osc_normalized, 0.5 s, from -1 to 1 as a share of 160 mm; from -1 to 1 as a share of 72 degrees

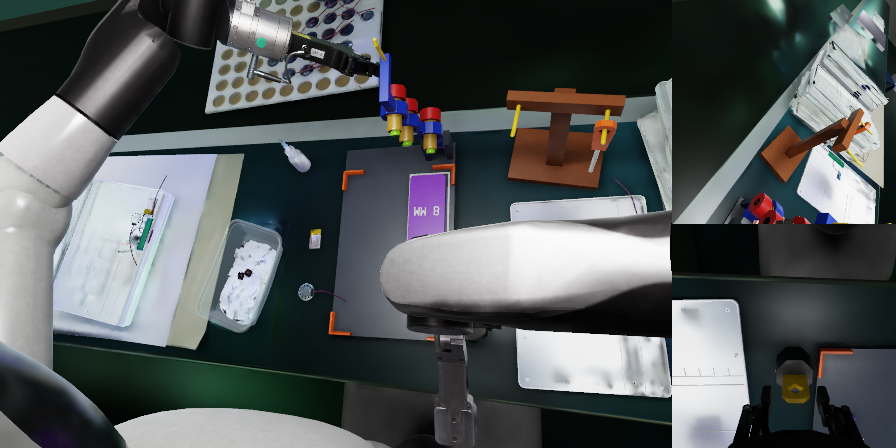R 231 -131 78, 0 0 -100, -3 100 0, 44. L 551 -15 224, 0 -77 -64, -71 -45 55, 0. Camera 145 -199 773, 29 36 -89, 11 -93 -34

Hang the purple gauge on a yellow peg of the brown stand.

[0.450, 0.232, 0.086, -0.022, 0.030, 0.024, -0.26, -0.114, 0.595, -0.107, 0.024, -0.122, 0.000, -0.33]
